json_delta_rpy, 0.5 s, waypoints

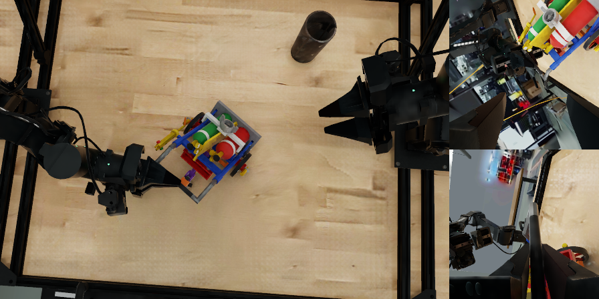R 141 -76 141, 15 98 -13, 20 -16 -97, 10. L 27 183 245, 21 -90 -39, 34 44 -83, 47. Camera 148 21 756, -12 -1 -99, -7 100 0

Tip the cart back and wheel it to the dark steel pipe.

{"right": {"position": {"x": -63.7, "y": 50.0, "z": 1.0}, "rotation": {"roll": 0.5, "pitch": 0.4, "yaw": -0.2}, "grip": 0.00}, "left": {"position": {"x": 0.1, "y": -0.1, "z": 0.2}, "grip": 0.60}}
